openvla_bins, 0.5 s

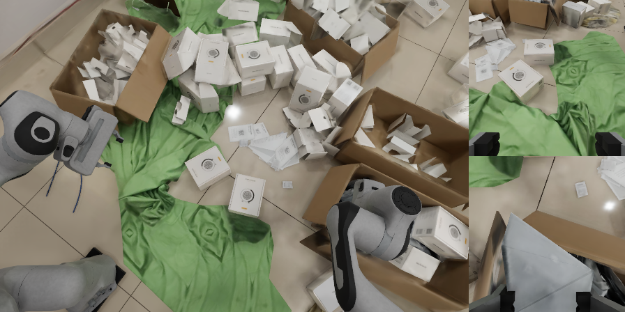R 394 196 841, -1 33 94, 27 -91 32, 43. L -389 -13 799, 54 43 72, -28 90 -33, 78. Camera 1092, 1 -33 -94

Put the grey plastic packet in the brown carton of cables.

167 120 140 126 137 151 133 128 128 128 128 128 128 254
